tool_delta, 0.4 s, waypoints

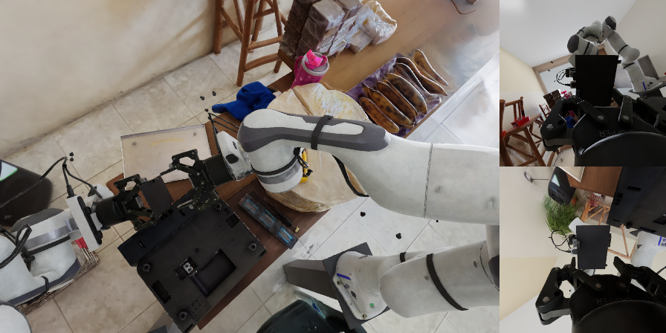R -110 612 153, -88 34 -34, 46 40 -79, 88. L -136 649 153, 91 -31 28, 40 42 -81, 77. Camera 914, 14 93 35, 99 -15 0

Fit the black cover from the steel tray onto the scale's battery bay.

R498502497500501500500 L500500500500500500460
